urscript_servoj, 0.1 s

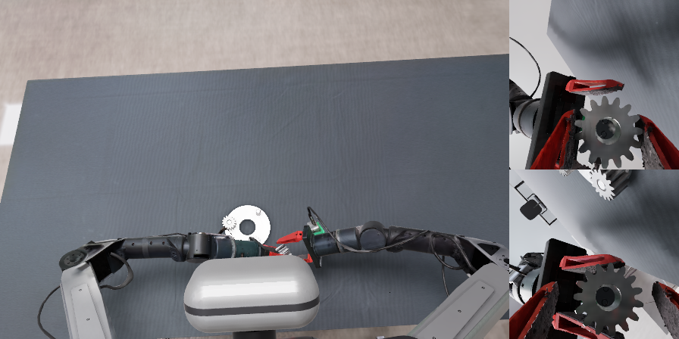R joints 5 121 -53 15 -21 72, 283 -94 123, -2 90 -43, -62 -34 -70, 62. L joints -6 150 -57 38 28 120, 281 -81 119, -4 -89 -45, 52 36 -77, 42. Camera 75 -12 1193, 39 -1 -92, -7 -100 -2
servoj([0.0881, 2.1147, -0.9198, 0.2636, -0.3629, 1.2588]) # right
rq_move(92) # right
servoj([-0.1035, 2.6199, -0.9912, 0.6605, 0.4954, 2.0862]) # left
rq_move(145) # left

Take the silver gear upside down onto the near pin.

servoj([0.0960, 2.0960, -0.9309, 0.3407, -0.3752, 1.1822]) # right
rq_move(186) # left
